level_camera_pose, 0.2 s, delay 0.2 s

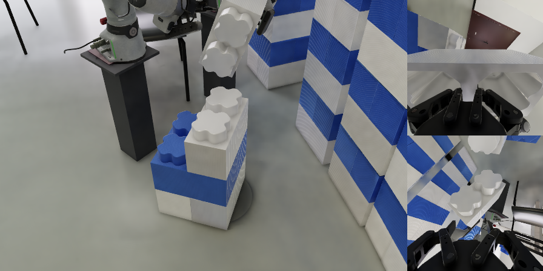R -13 564 1259, 51 49 71, -85 40 34, 82. L 96 715 1460, -52 -6 -85, 33 -94 -13, 27. Camera 1353, -2 67 75, 100 4 0
R497641565551549571415540534082 L524679615448494415533406487027

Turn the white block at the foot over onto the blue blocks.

R498640566549536579418549528082 L518667616439476425530405506000
